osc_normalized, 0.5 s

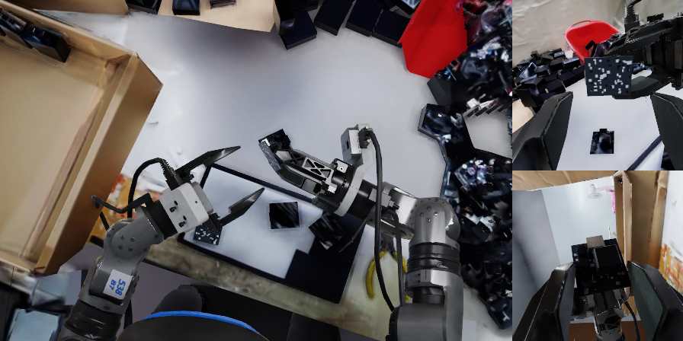R 282 -36 137, 34 94 7, -8 10 -99, 38. L 262 7 140, 60 -80 -5, -79 -58 -21, 58. Camera 129 -21 888, 18 2 -98, 10 -99 0

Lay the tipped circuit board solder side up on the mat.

[0.002, 0.000, -0.002, 0.000, 0.000, 0.000, 0.24, 0.014, -0.016, -0.003, 0.002, 0.001, 0.003, -0.44]
